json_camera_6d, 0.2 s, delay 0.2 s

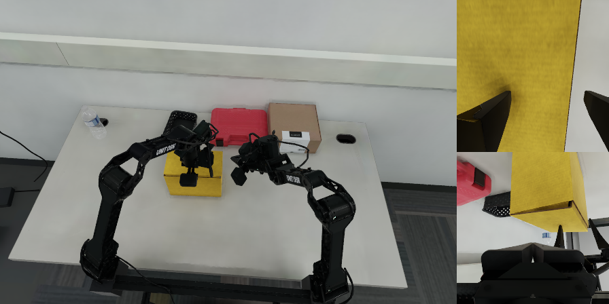R 21 27 1042, -75 -12 65, -53 70 -48, 0. L -142 71 1076, -3 48 88, -3 88 -48, 64. Camera 1136, 2 -55 -84
{"right": {"position": [0.021, 0.027, 1.042], "rotation": [0.400, 0.705, 0.585, -0.532, 0.699, -0.479], "gripper": 0.000}, "left": {"position": [-0.142, 0.071, 1.076], "rotation": [0.999, 0.040, 0.008, -0.031, 0.879, -0.476], "gripper": 0.064}}

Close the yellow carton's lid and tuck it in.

{"right": {"position": [0.021, 0.027, 1.042], "rotation": [0.400, 0.706, 0.584, -0.533, 0.698, -0.479], "gripper": 0.000}, "left": {"position": [-0.141, 0.076, 1.082], "rotation": [0.999, 0.038, 0.006, -0.030, 0.879, -0.476], "gripper": 0.064}}
